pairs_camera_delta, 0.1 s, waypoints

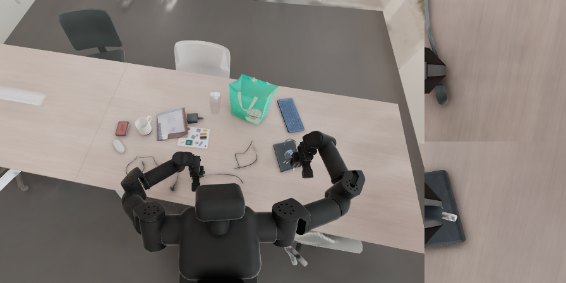R 481 134 1290, 2 44 90, -100 2 1, 17. L -87 214 1359, 1 42 91, -100 2 0, 0. Camera 1342, -1 -42 -91

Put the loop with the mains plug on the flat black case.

R: position x=+9 y=-29 z=+10 rotation rx=+0.6 ry=+0.4 rz=+2.1 grip=-17 | L: position x=+0 y=+0 z=+0 rotation rx=+0.2 ry=+0.2 rz=+0.0
